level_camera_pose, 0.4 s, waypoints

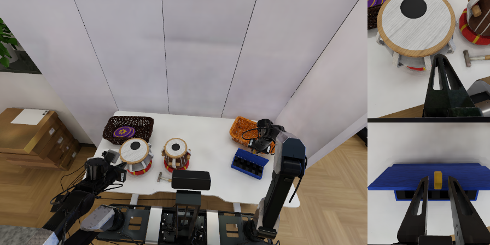R 428 808 483, 8 98 17, 90 0 -44, 25. L -252 689 334, 27 57 78, 94 0 -33, 0. Camera 928, 2 76 65, 100 -2 0
R607702371508598517590500456025 L437672334527557578594500467000

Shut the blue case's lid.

R607703371508598517590500456004
